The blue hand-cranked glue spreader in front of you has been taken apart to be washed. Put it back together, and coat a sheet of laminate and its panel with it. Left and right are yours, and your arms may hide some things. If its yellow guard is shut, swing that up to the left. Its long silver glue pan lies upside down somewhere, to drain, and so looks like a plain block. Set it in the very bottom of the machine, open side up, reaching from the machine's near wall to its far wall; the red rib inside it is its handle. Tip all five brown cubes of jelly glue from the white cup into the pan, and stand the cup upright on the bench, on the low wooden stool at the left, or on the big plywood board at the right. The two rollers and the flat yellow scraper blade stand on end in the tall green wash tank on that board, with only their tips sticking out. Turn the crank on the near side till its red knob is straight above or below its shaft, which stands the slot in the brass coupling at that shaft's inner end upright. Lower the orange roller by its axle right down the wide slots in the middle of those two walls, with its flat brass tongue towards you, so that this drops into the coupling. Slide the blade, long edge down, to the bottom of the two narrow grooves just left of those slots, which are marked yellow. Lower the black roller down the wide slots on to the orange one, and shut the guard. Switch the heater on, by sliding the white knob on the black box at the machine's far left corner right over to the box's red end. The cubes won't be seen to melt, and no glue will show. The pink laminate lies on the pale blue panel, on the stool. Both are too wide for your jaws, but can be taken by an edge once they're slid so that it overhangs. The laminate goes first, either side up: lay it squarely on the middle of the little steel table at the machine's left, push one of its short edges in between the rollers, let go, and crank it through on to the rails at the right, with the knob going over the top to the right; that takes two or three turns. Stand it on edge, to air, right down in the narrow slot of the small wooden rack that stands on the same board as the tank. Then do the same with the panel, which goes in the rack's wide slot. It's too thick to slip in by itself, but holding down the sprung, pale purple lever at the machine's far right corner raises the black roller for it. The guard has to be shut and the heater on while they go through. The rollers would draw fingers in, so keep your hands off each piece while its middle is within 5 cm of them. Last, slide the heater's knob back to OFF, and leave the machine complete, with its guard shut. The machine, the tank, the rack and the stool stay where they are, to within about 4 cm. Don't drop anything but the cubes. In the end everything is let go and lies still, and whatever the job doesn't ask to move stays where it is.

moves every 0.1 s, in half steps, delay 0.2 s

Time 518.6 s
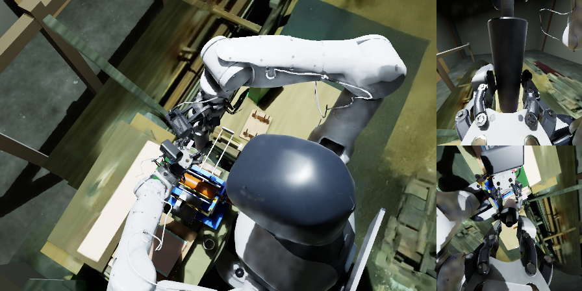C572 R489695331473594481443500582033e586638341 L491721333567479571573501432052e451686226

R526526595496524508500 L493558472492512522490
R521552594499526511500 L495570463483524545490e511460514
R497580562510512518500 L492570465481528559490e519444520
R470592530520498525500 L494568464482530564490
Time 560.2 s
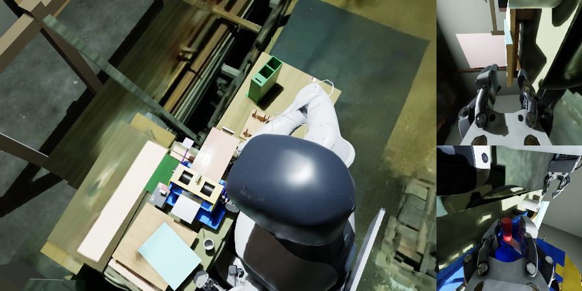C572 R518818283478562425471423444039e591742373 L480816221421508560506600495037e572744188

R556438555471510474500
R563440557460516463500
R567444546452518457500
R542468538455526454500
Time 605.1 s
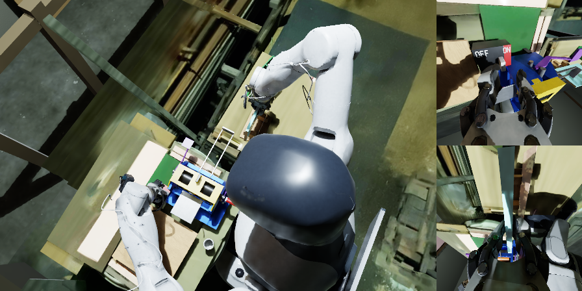C572 R544793387501600506590501457013e572658368 L443796301516594530544465583031e461741208

R502526499
R503532500
R501536502
R503540500
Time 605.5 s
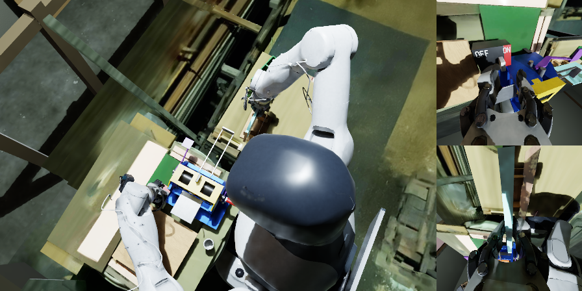C572 R544798387500600506590503457013e572662371 L443796301516594530544465583031e461741208

R503544500
R503540500
R503534500e502532519
R502518499e506520511
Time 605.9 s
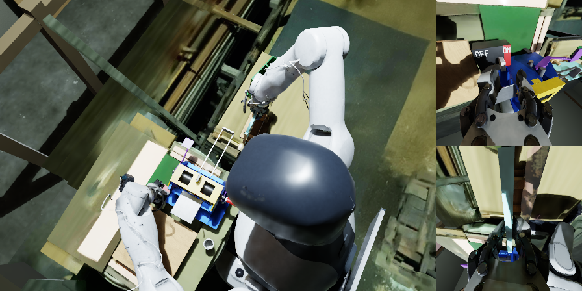C572 R544806388500600506590503457013e570668374 L443796301516594530544465583031e461741208

R500506497
hold
hold
hold
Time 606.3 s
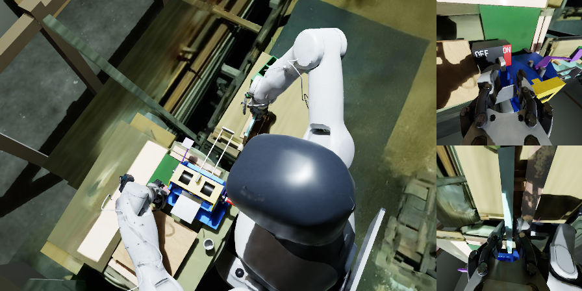C572 R544808388500600506590503457013e570671376 L443796301516594530544465583031e461741208

R502500499499500498514
R502500499499500498513
R500500500500500500511
hold
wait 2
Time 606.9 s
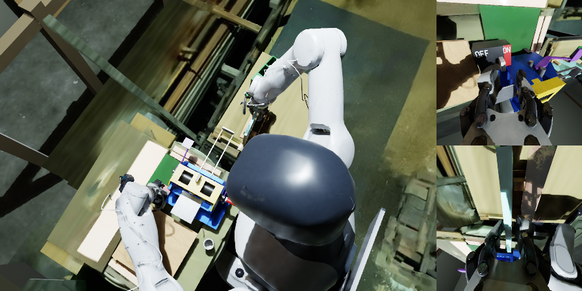C572 R544808388500600506590502457025e570670376 L443796301516594530544465583031e461741208

hold
R500478497
R502458496
R506434498 L500518500
R515420496 L500536500e497496500
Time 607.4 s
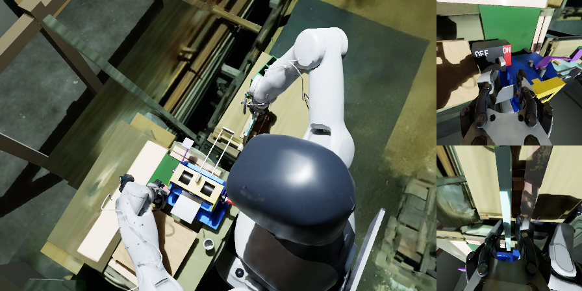C572 R544805387500600505590502457025e572667374 L443796301516594530544465583031e461741208

R549418493 L502552496e500498497
R582424490e577432442 L494556489
R588438487e574444442 L491534479
R574446489 L489514470
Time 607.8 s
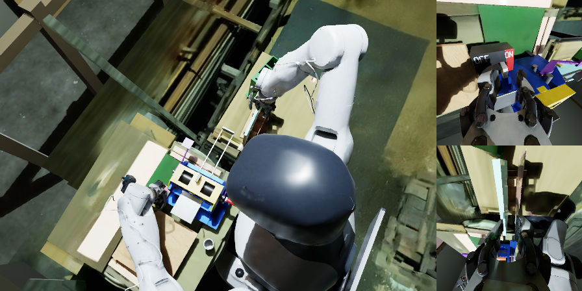C572 R554790386501600505591502458025e579655365 L442804301516594531544465583031e461741207

R552460494 L483500467
R537470498 L485500469
R517486499 L487500472
R506494501 L487500472e489482478
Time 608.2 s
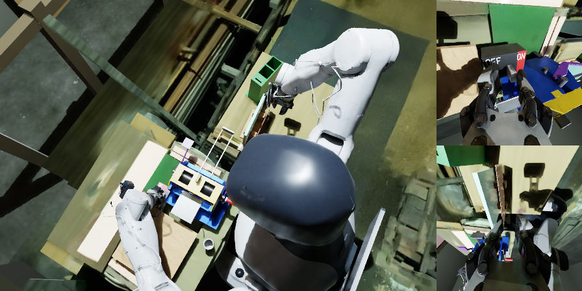C572 R565782384500600505590502457025e588647356 L440806295516594531544465583031e461741204

L493500482e490484485
L494502489
L497502497
L497502497
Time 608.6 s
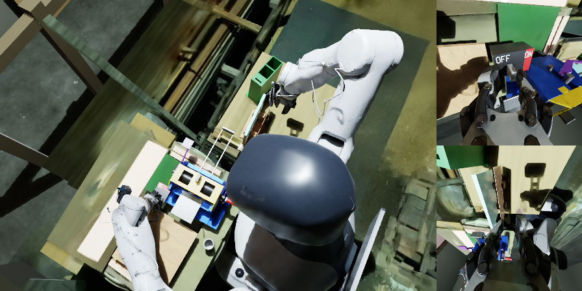C572 R566781384500600506590502457025e589646355 L439806292517594531543465583032e460739201

L497500497
L497500497
L497502497
L497502497
L497502497
L497502497
L497502497
L497500497
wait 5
L501486502
L504472507
L501444502
L498422494
L490418488
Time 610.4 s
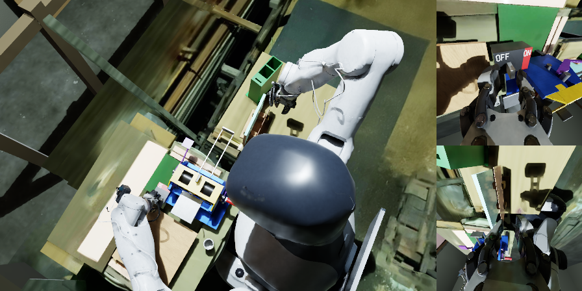C572 R566781384500600506590502457025e589646355 L439801292517594530543466583031e458736200

L490424488e477450478
L494444489e480454482
L492460491
L502480499
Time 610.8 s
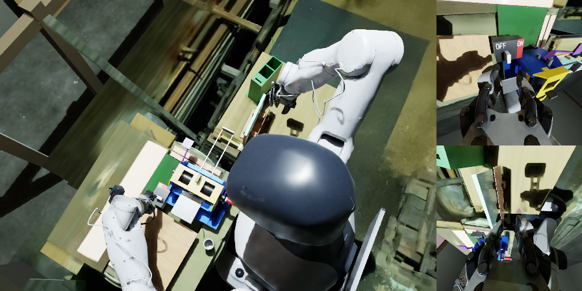C572 R566781384500600506590502457025e589646355 L436787289516594530543466583031e455730197

L505490503
L508496504
L508498504
L505498503
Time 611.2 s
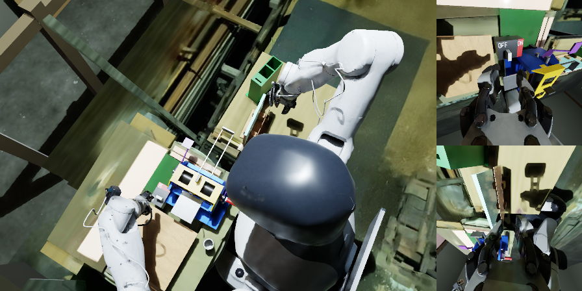C572 R566781384500600506590502457025e589646355 L436784288516594530544466583031e454727195

L505498503
L505498503
L505498503
L505498503
L505498503
L504500502
hold
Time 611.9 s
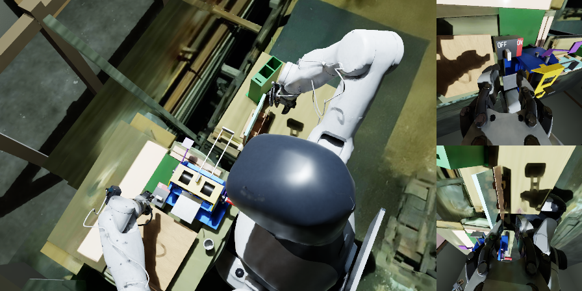C572 R566781384500600506590502457025e589646355 L436784288516594530543466583031e454727195

hold
hold
hold
hold
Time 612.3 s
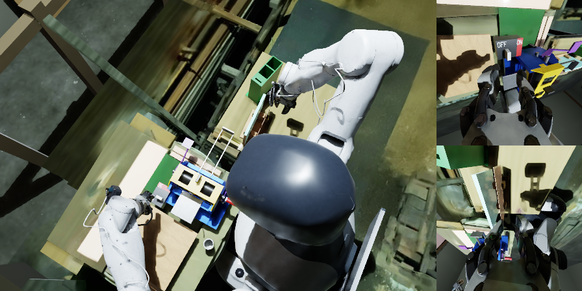C572 R566781384500600506590502457025e589646355 L436784288516594530544466583031e454727195

hold
hold
hold
hold
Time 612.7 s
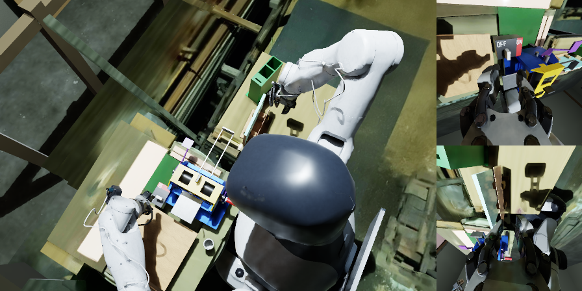C572 R566781384500600506590502457025e589646355 L436784288516594530544465583031e454727195

hold
hold
hold
hold
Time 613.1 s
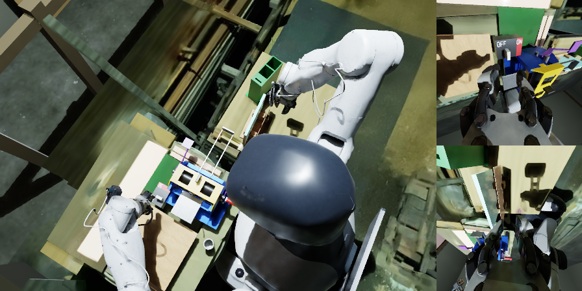C572 R566781384500600506590502457025e589646355 L436784288517594530544465583031e454727195

done
